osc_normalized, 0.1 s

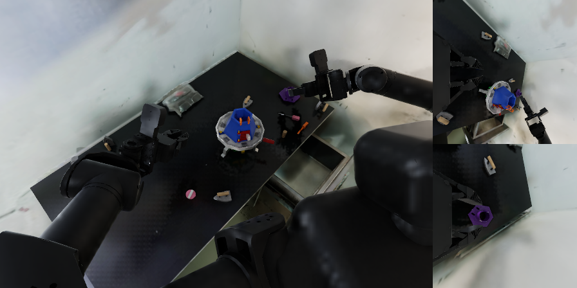R 623 -166 67, 69 12 -72, 19 -98 2, 57. L 415 335 165, 62 -53 -58, -65 -76 1, 17. Camera -29 326 767, 54 -12 -83, -21 -98 1

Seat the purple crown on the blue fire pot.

[0.013, -0.004, -0.007, 0.002, 0.000, -0.005, -0.19, 0.001, 0.002, 0.001, 0.000, 0.000, 0.000, 0.62]
